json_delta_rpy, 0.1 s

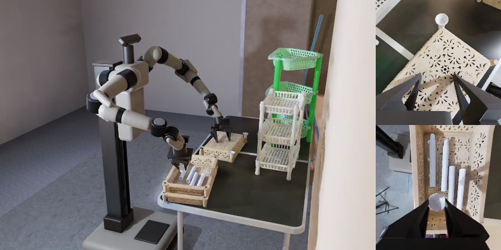R 409 -331 127, -4 34 -94, 99 14 1, 30. L 460 184 64, 36 -47 -81, -80 -60 -1, 71. Camera 918 -1653 842, -32 88 -34, 94 34 0

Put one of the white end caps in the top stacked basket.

{"right": {"position": {"x": -0.2, "y": -1.5, "z": -11.6}, "grip": 0.00}}
